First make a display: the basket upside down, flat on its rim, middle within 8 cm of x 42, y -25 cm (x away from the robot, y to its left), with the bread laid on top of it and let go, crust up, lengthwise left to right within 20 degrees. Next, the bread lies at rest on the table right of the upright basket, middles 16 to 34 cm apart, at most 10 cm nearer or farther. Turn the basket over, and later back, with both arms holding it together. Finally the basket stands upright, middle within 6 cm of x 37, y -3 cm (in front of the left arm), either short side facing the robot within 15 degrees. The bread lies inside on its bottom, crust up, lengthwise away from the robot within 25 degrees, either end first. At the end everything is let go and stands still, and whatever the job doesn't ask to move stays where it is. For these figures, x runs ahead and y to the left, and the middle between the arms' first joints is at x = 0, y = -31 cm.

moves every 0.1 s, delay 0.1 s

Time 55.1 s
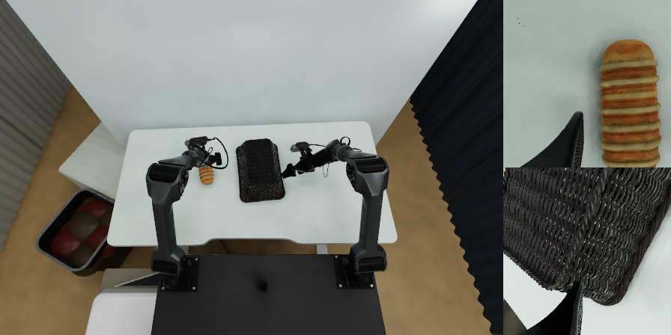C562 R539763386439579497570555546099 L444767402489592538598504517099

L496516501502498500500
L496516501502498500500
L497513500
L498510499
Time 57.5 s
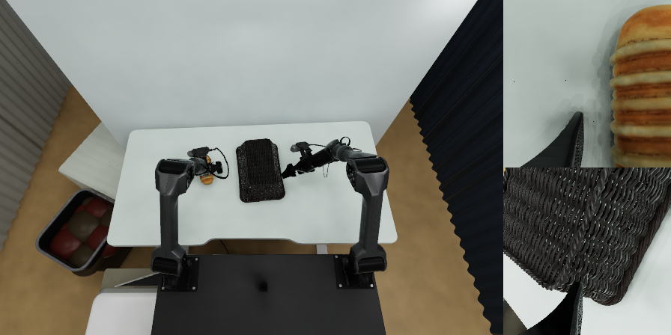C562 R539763386439579497570555546099 L442786402488591539598505519099

L501501506
L501499506502500500460
L500499505502500500460
L500499504501500501465
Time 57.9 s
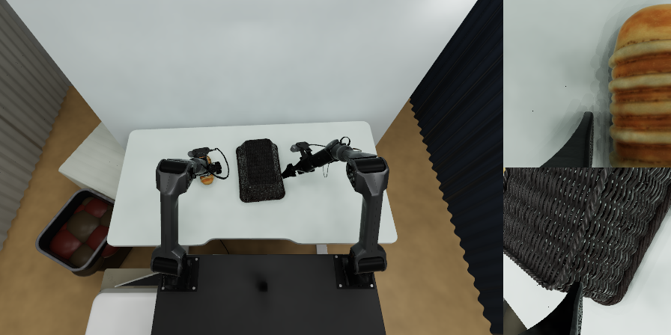C562 R539763386439579497570555546099 L443787402489591540598504519077

L499499503501500501484
L500498503501500501493
L500498502501499500495
L500498502501499500495
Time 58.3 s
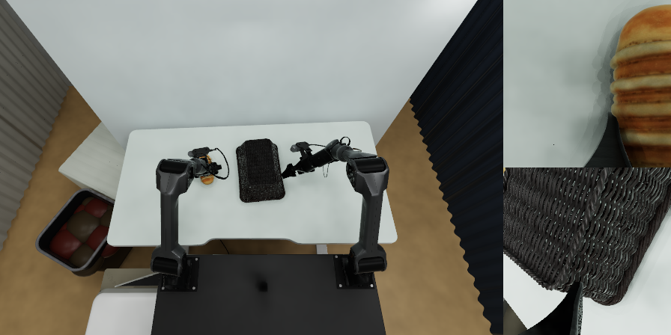C562 R539763386439579497570555546099 L443787403489591541598504519056

L500498502500500500495
L500499502500500500505
L501499502
hold
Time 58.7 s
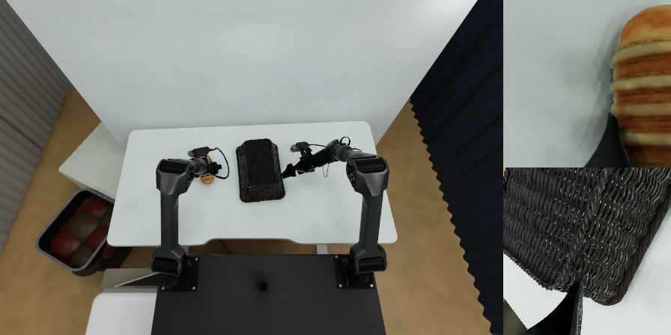C562 R539763386439579497570555546099 L443787403489591541598504519056

hold
hold
hold
R502496503504494500500 L500485500500503503500
R503492505508489499500 L501470500499505505500
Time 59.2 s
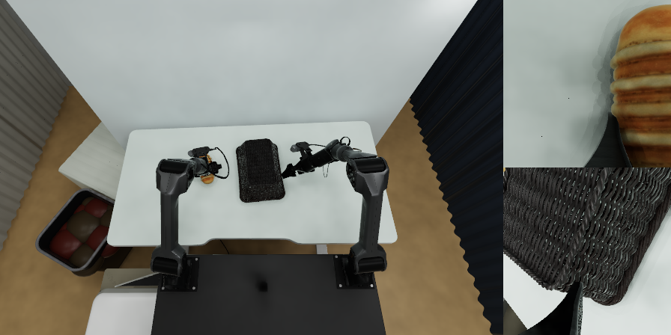C562 R539763386439579497569555547099 L443786403489591541598503519056

R503490506509488499500 L501466500499506505500
R504488508511486498500 L502459499498509507500
R505487509512484498500 L502456499497513510500
R504489508510487499500 L502464499497512509500
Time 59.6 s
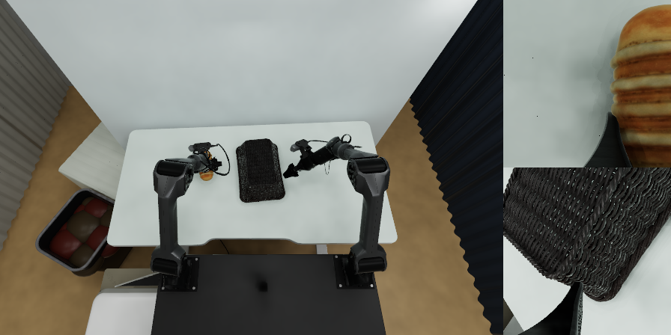C562 R540761387440580496563549560099 L443777403487591540599510511056

R505488509510486498500 L506462500496514509500
R505487510511484498500 L509460499494515508500
R504489508509487498500 L508466499495513507500
R505488508510486497500 L513465499494515506500
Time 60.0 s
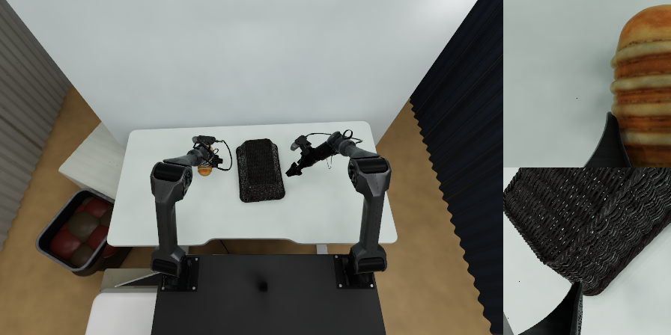C562 R541757390442582495552541574099 L445766404484592537598519494056

R506486510511484497500 L518464498493517505500
R505489508509487497500 L515471499495513504500
R505488509510486497500 L522475497494515502500
R506487510511484496500 L528479497493517502500
